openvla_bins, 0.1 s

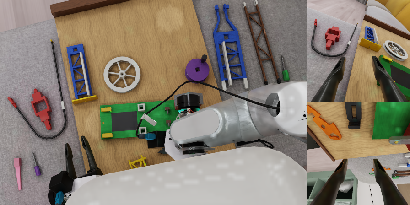R 107 77 694, 35 18 92, -6 -98 21, 36. L -171 93 723, -28 -87 40, 86 -41 -29, 38. Camera 781, 0 -20 -98

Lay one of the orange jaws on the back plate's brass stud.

128 129 129 127 126 131 249 128 128 128 128 128 128 255
